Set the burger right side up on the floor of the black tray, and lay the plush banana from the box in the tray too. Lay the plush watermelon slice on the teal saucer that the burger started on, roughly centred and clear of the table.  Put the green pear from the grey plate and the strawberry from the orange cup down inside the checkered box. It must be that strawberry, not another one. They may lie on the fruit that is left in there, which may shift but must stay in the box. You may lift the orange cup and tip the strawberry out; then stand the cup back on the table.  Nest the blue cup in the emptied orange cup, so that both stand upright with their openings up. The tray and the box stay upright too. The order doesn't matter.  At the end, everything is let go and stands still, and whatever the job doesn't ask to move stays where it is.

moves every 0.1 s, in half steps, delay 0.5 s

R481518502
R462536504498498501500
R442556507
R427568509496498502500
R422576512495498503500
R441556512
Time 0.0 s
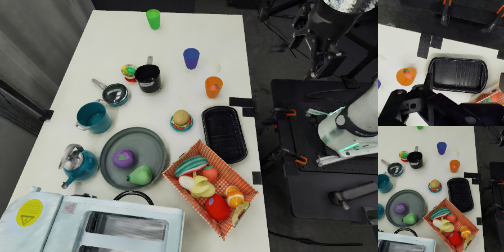C563 R564590335509599513517511402088e677516323

R442554513
R438552513
R427558514496498506500
R438546513
R434550515
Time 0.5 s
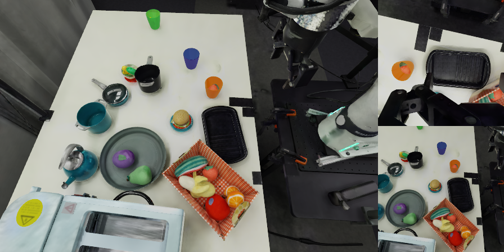C563 R555600335508599511518510402088e668512324

R429552517497496503500
R420558517497496503500
R433546518
R430550519496496502500
R425554519497496503500
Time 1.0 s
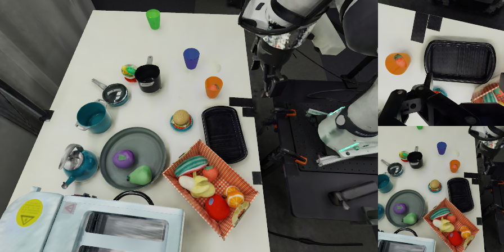C563 R545611336507599509518508402088e654509325

R419560520495496504500
R433550518
R431552517496496502500
R425554515495496504500
R416560514495496504500
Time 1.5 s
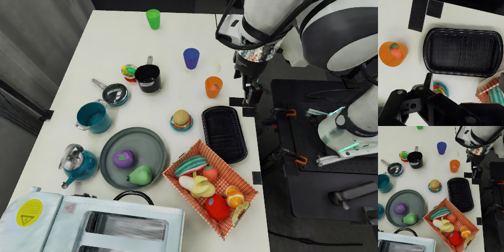C563 R536620337506599508518507402088e642507326

R432550514495496504500
R429554513495498503500
R425556515493498503500
R416562514494496505500
R432550514494496505500
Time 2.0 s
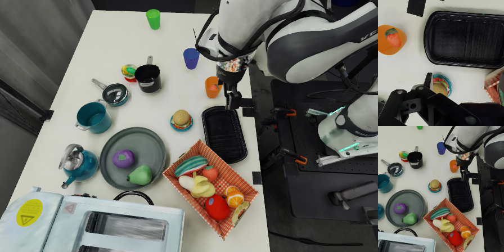C563 R525630339505600507520506402088e627508327

R429554513495496504500
R424556513495498504500
R416562514494498505500
R431550512494498505500
R429554513495496504500
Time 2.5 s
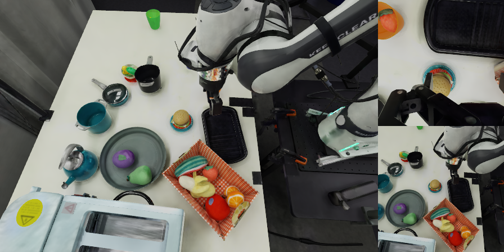C563 R513642340504600505521504402088e612513329

R431550512495496504500
R430548510495496504500
R436544510494498505500
R447534509495498504500
R453528508495498504500
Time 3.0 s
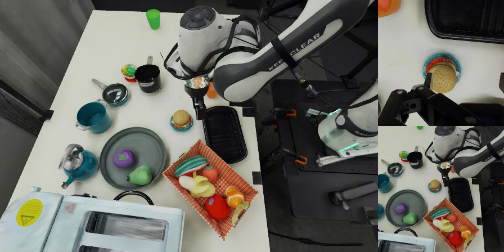C563 R504651341503600503521503402088e600518330

R459522506495498504500
R462518504495498504500
R467516504495498504500
R469514504495498504500
R470514503495498504500
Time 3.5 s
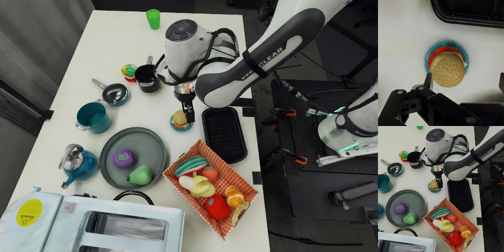C563 R496659342503600502522502403088e590525331

R470512503495498504500
R472510502496498506500
R476506500496498506500
R482504499495498504500
R485500500495498504500
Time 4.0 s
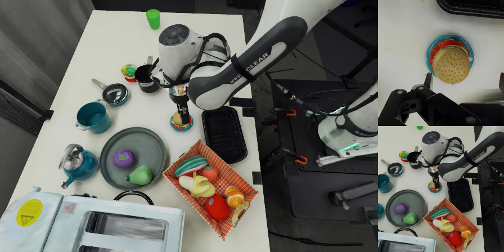C563 R492663343503600502522501403088e586528332

R487498500495498504500
R487498500495498504500
R488498499495498504500
R489498501
R494500501
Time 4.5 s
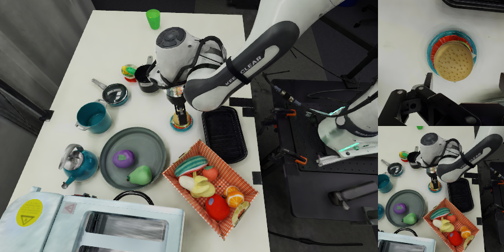C563 R490664343502600502523501403088e584530332

hold
hold
hold
hold
hold
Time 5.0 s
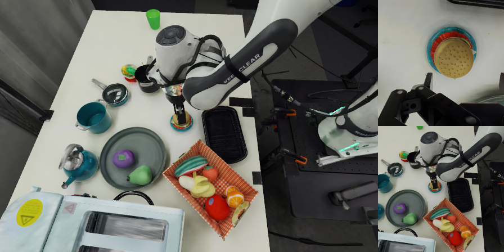C563 R488664343501600500523500403088e584530333

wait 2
R503522512
R506544523500504500500
R506564523
R507576519
R510572511
R511564504
R507540501
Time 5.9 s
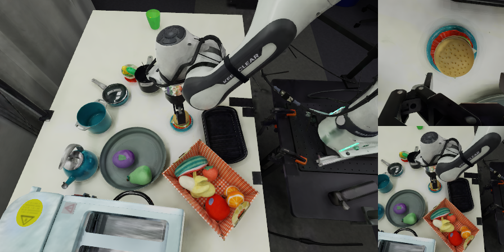C563 R488665344500600500523500403088e583531333

R504518500
R501502502502500499460
R501494502502500499460
R501494502502500499460
R503496501502500499460
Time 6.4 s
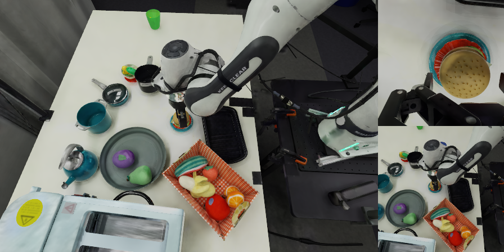C563 R490679346500600499522499402088e579536335

R504496500502500499460
R505498502502500499460
R505482502502500499460
R504464500502500499460
R506438499
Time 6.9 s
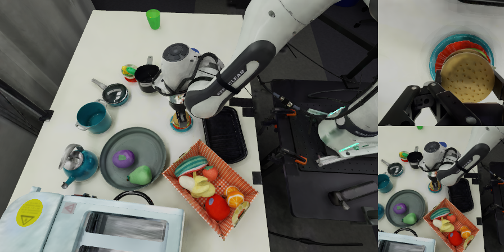C563 R489679346500600499522499402064e578537335

R509416500
R513410500
R518414501
R520440500
R522466501
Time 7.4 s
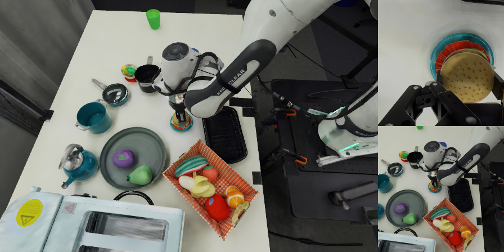C563 R489678346499600500522500402062e578536335

R522484501
R522494501
R520494500
R518492501
R515492500
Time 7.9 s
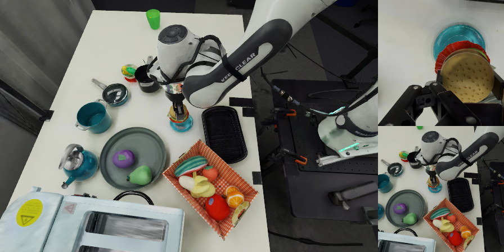C563 R487665346498600500522500402062e583531334

R511490499
R506492499
R503496501
hold
hold
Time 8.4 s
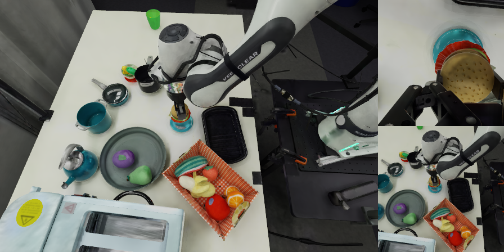C563 R489665346500600500522500402062e584530334

R498504501
R498504501
R496502502
R496502502
R496502502
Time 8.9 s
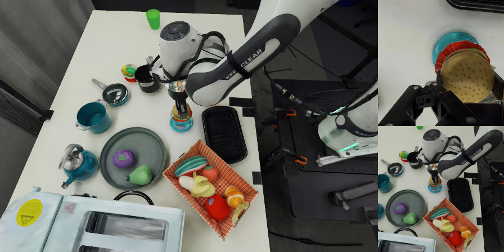C563 R490663346500600500522500402062e585529333

R496502502
R496502502
R496502502
R496502500
R496502500
R496502500
R496502500
R496502500
R515490489
R531478477500504500490
R556466463
R576452454500506500490
R587446451498506501490
R596444449499508503490
R602448449499508503490
R604452448499508503490
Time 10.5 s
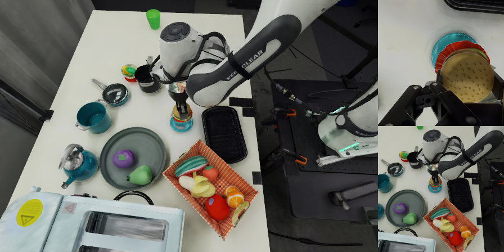C563 R492663345501600500520500402062e587527333

R581464460499504503490
R580472459500504504490
R582478458500506504490
R590482452501506506490
R570484461501504506490
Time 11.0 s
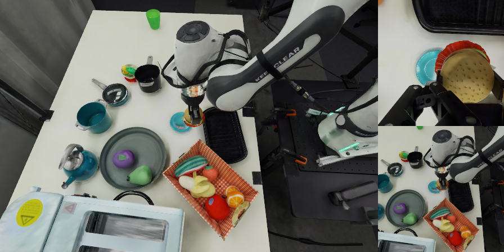C563 R503657337502600500516500401062e596520330

R572498460499504507490
R573514462499506507490
R579526457498508505490
R569548459500508504490
R556564463500508504490
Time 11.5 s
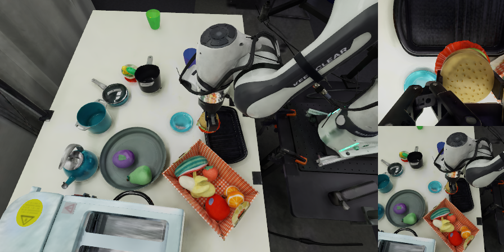C563 R518653328503600500513500401062e607514327

R542572472501508506490
R525556482500506504490
R515558489500504504490
R506554493
R502552495498504505490
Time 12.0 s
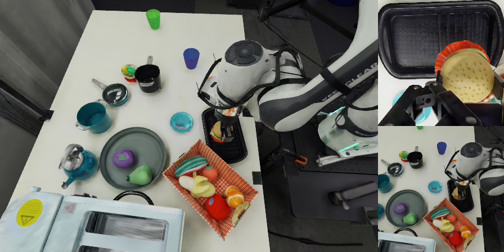C563 R528658322503600500509500400062e611513326

R502548495
R502536495
R503528497
R501524497
R501522497
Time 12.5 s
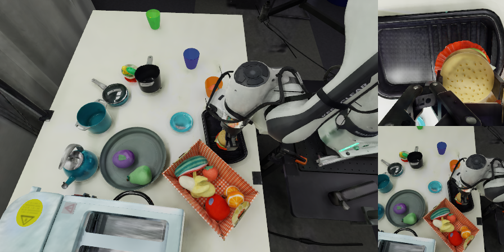C563 R533669319502600501506501400062e606515325

R501522497
R502522499
R502522499
R502518499
R500514500
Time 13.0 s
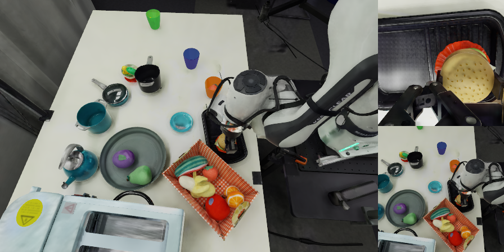C563 R534675319501600500505500400062e600518325

R500508500
R498504501499500503526
R498502501499500503526
R497502499499500503526
R498502501499500503519
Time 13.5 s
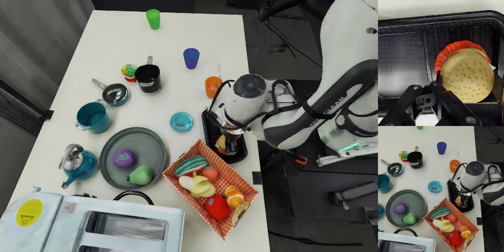C563 R534678319502600500505500400062e598519325

R500502500501500502510
hold
hold
hold
hold
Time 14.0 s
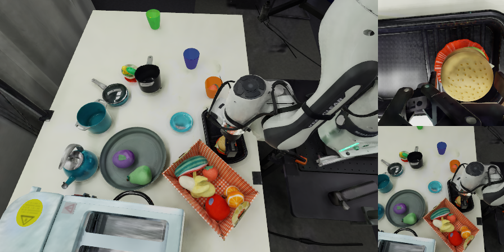C563 R534679319501600500505500400087e597520325

hold
hold
hold
hold
hold
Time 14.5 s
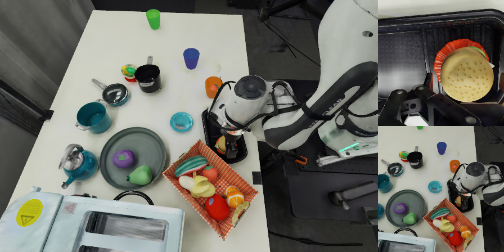C563 R534679319500600500505500400088e597520325

hold
hold
hold
R500474500
R500448500
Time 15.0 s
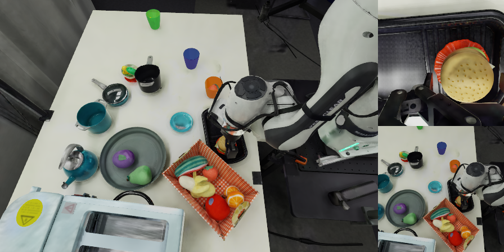C563 R534679319500600500505500400088e599519324

R499406498500508500500
R503370497499514498500
R501344484498520496487
R499332470498526496487
R488346440497528497490
R472362416497528497500
R463406405496526495500
R457446401495522494500
R454476405497522493500
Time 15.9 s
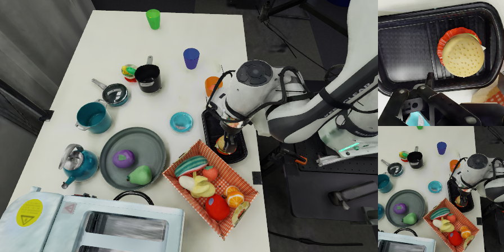C563 R531664319499600501498501400080e609514325

R466494432496516491500
R462512432496514491500
R458522429498516490500
R451528419498518490500
R460524433498512490500
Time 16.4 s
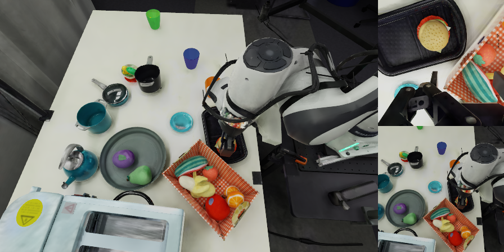C563 R524642304496600501481501402075e621510323

R459528435498512492500
R462530442500512491500
R463530444501512493500
R466528445501510493500
R473524455501506493500
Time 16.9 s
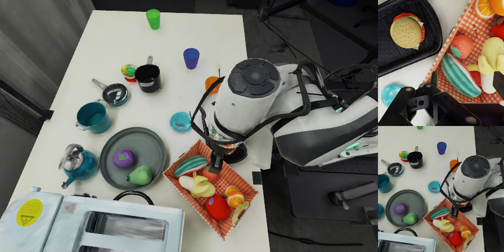C563 R517644294497600500472499404075e614512320

R476522463499506494500
R481518469499506494500
R484516474499504494500
R486514475499504494500
R486514475499502494500
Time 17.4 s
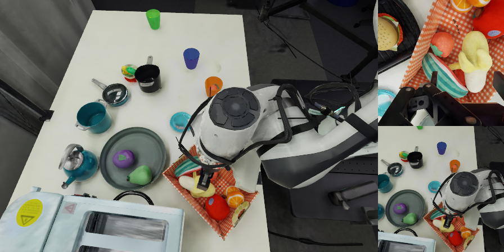C563 R511648284497600500465499406075e605516317

R486514475499502494500
R488514475500504496500
R490510478502502495500
R494508483
R496504486
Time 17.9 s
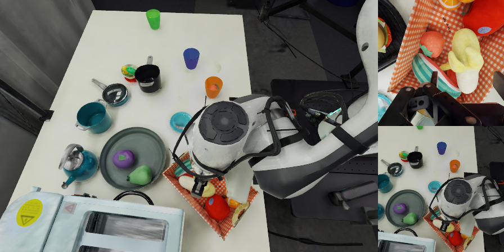C563 R508651281498600500462499407075e601518316

R498504492
R499502494
R499502494
R499502494
R499502494
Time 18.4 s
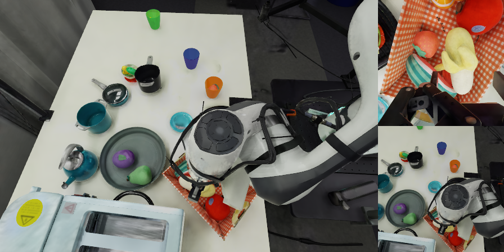C563 R507653278498600500461499408075e599520315

R500502496
hold
hold
hold
hold
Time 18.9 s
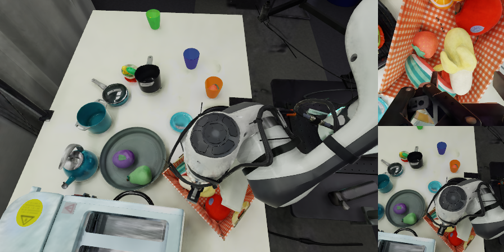C563 R507653277499600501461500408075e598520314

hold
hold
hold
hold
hold
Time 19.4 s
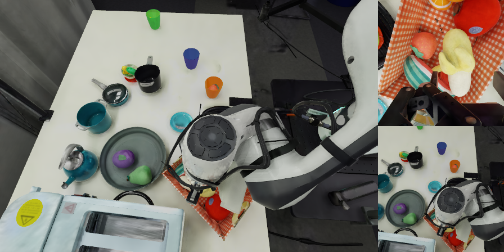C563 R506653277500600501461501408075e597521314

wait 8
R497522499498498501500
R495544498498494501500
R494574496498490501500
R489596496498486501500
R488600497499486503500
R484592499499488503500
R485578500498490505500
R486564502498492505500
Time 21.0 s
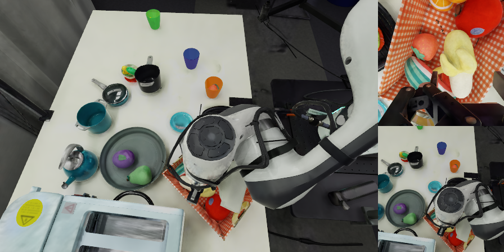C563 R507655277501600501461501408075e596522314

R484544503500494504500
R482528504501494506500
R480514505501494506460
R479508503501494506460
R479508503501496506460
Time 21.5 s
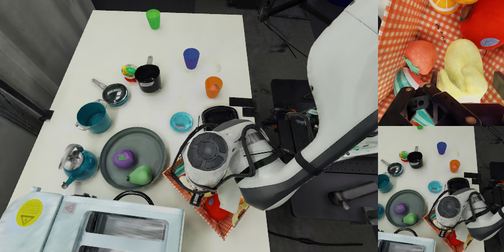C563 R509671276503600500465501406075e588527313

R479508503501496506460
R484510503500496504460
R487510501501496502460
R493488499501498502460
R495466498
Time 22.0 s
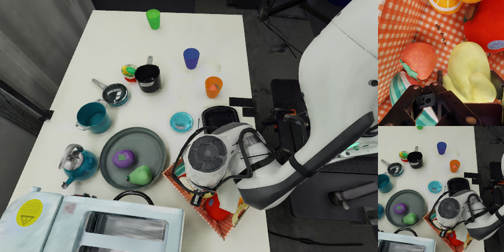C563 R509673277502600500466500406058e587529312

R498430496
R504398498
R512372501
R521358502
R527370501499500494490
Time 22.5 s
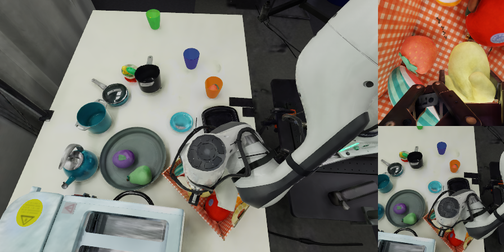C563 R506673277500600500467500406057e587529313

R532388498498502492490
R533426496498502492490
R533458496498502492490
R532480494497502493490
R532488494496502491490
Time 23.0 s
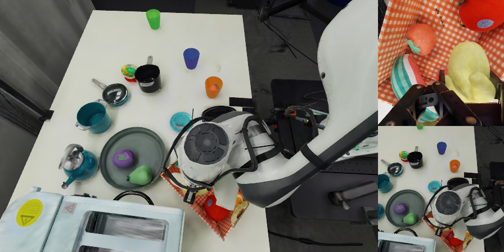C563 R502658277497600501468500405057e592524314

R532490494496502491490
R531490495497502493490
R525488497497502495490
R521488502
R513490505
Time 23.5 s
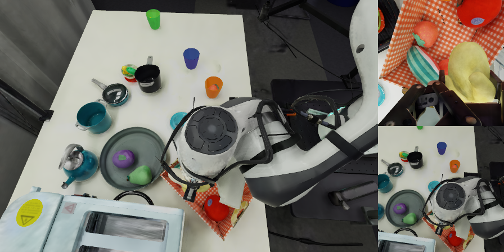C563 R503648278497600501468500405057e598520315

R507494506
R502498504
hold
R497504499
R497504497
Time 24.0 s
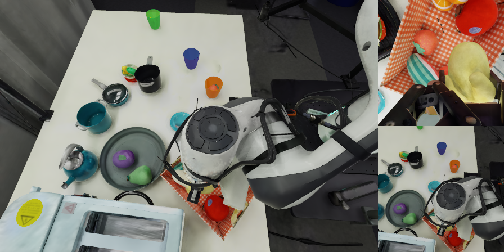C563 R506647276500600500467500405057e600519315

R497502497
R497502497
R497502497
R495502498
R495502498
R495502498
R495502498
R495502498
R495502498
R495502498
R495502498
R503490516503492497490
R511476533506484495490
R523472560509476491490
R534468583512470488490
R540466592515470489490
R546472600515468489490
